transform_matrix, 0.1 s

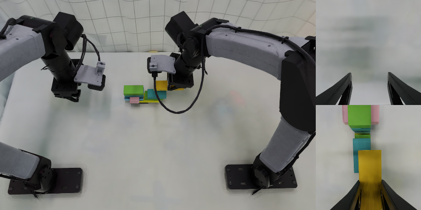R 281 -56 88, 1 33 -94, 100 0 1, 30. L 248 229 110, 0 0 -100, -100 0 0, 55. Camera -89 2 716, 43 -2 -90, -2 -100 1
right matrix: -0.001 1.000 0.008 0.281 0.943 -0.002 0.333 -0.056 0.333 0.008 -0.943 0.088; gripper: 0.030
left matrix: -0.003 -1.000 -0.003 0.248 -1.000 0.003 -0.003 0.229 0.003 0.003 -1.000 0.110; gripper: 0.055

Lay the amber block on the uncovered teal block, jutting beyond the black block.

right matrix: -0.001 1.000 0.007 0.281 0.942 -0.002 0.335 -0.055 0.335 0.007 -0.942 0.088; gripper: 0.000
left matrix: -0.003 -1.000 0.000 0.248 -1.000 0.003 0.003 0.231 -0.003 0.000 -1.000 0.111
